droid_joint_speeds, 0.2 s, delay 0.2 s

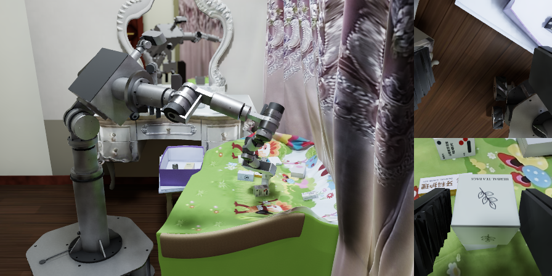R joints -14 14 23 -103 -10 30 92, 533 -355 76, 75 32 -58, 40 -92 0, 49. L joints 3 61 -89 -111 -38 147 -42, 351 451 212, -1 0 -100, 3 -100 0, 72. Camera -655 -1512 852, 55 76 -34, 81 -58 0

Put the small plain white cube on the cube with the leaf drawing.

[0.26, -0.22, -0.08, -0.27, 0.45, 0.06, -0.31, 0.26, 0.00, 0.00, 0.00, 0.00, 0.00, 0.00, 0.00, 0.00]
